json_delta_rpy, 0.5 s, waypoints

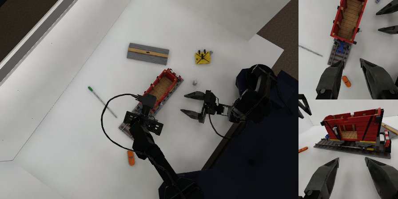R 193 -43 62, 89 35 -30, 31 -94 -18, 66. L 280 135 172, 5 -32 -95, -96 -28 4, 40. Camera 177 251 1280, 13 -17 -98, -80 -60 0

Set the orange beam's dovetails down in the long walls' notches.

{"right": {"position": {"x": -0.1, "y": 0.1, "z": 0.0}}, "left": {"position": {"x": -29.5, "y": 160.3, "z": -97.6}, "rotation": {"roll": 16.8, "pitch": 3.4, "yaw": 26.8}}}
